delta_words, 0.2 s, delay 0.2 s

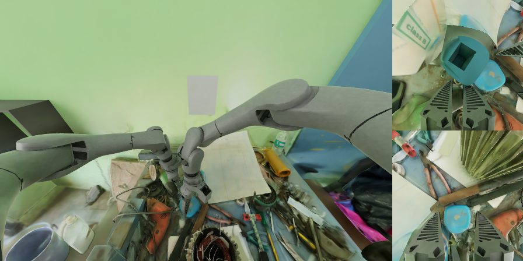R -18 632 327, 1 100 -1, -71 -1 -70, 105. L -102 651 452, 18 98 6, 32 0 -95, 32. Base. Camera 702, 0 51 86, 100 1 0

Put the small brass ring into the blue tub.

R away 1 open 1 L right 5 down 19 near 3 tipnear 1 open 5 B500500500
